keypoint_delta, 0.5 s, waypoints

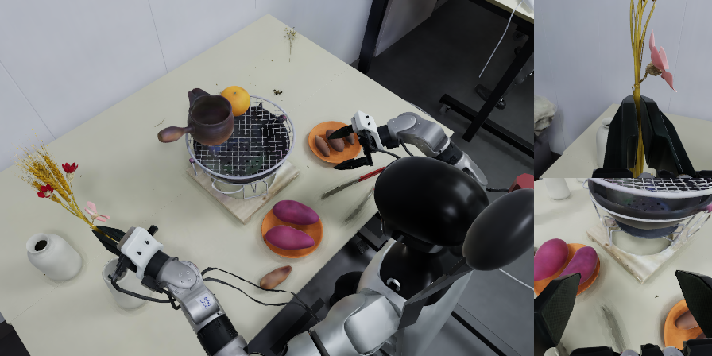R 173 753 558, -90 44 -6, -6 1 100, 82. L -283 620 288, -88 -19 43, 44 -1 90, 4. Camera 908, 1 84 54, 100 -1 0

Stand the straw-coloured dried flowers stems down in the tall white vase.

L482506497496477482503477489
